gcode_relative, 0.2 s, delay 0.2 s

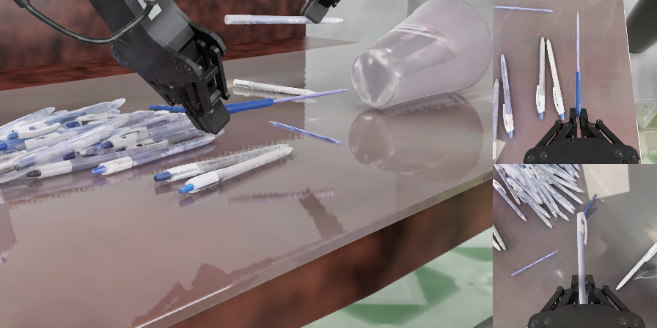R 371 -4 105, 29 50 -82, 86 -51 0, 9. L 213 245 59, 0 -58 -82, -100 -1 0, 4. Camera -132 496 160, 74 -60 -30, -63 -77 -1

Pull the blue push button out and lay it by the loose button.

T1 G91 G1 X27.2 Y0.1 Z-15.7 A0.2 B0.0 C-5.3 S0.0
T2 G91 G1 X0.0 Y0.0 Z0.0 A0.0 B0.0 C0.0 S0.0
